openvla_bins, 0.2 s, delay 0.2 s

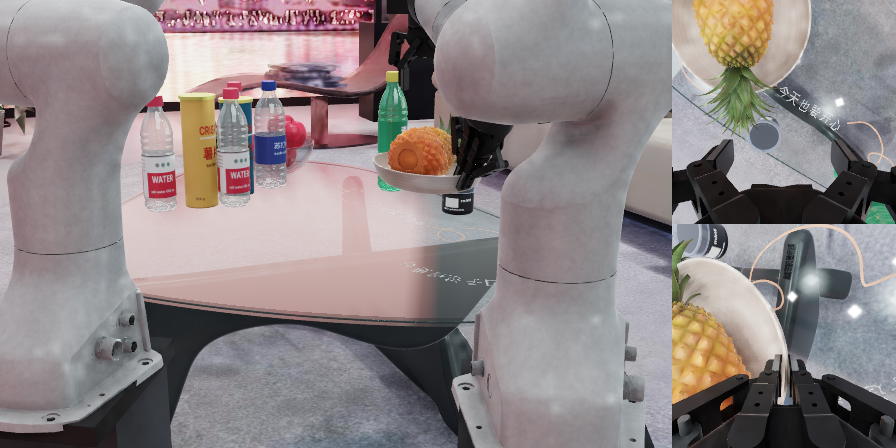R 201 -73 1261, -23 74 64, 44 66 -61, 6. L 166 -245 1443, 2 96 28, -87 -12 48, 85. Camera 399, 0 -96 -27

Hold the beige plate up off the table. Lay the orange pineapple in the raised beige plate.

128 146 133 128 128 128 0 128 127 128 128 128 128 255
